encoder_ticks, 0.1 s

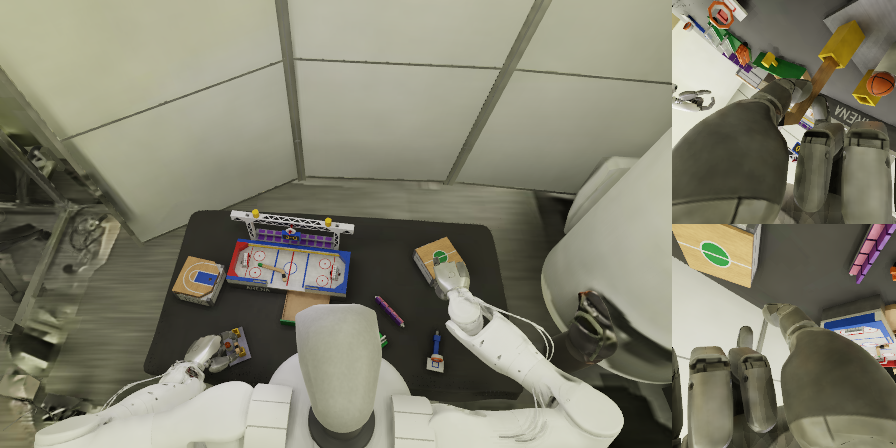R joints 114 -82 -36 123 -110 2 -32, 466 -282 217, 50 -5 -86, -86 8 -50, 21, tips -48 -75 196, -44 -102 195, -28 -73 99, -8 -77 94, 10 -84 84. L joints 74 -109 -40 123 -81 -36 10, 238 316 81, 28 -58 -76, 90 44 0, 8, tips -44 85 189, -44 100 187, -28 77 99, -7 79 94, 11 85 83. Camera -85 15 1320, 54 2 -84, 7 -100 2
3345,1113,1640,3451,791,2073,1688,21,-48,-75,196,-44,-102,195,-28,-73,99,-8,-77,94,10,-84,84,2892,812,1596,3445,1125,1633,2163,8,-44,85,189,-44,100,187,-28,77,99,-7,79,94,11,85,83

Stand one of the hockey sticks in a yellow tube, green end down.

3345,1113,1640,3451,791,2073,1688,23,-48,-76,195,-44,-101,195,-28,-73,99,-8,-77,94,10,-85,84,2876,827,1601,3439,1130,1618,2163,0,-44,85,189,-44,99,187,-28,77,99,-7,79,94,11,85,83
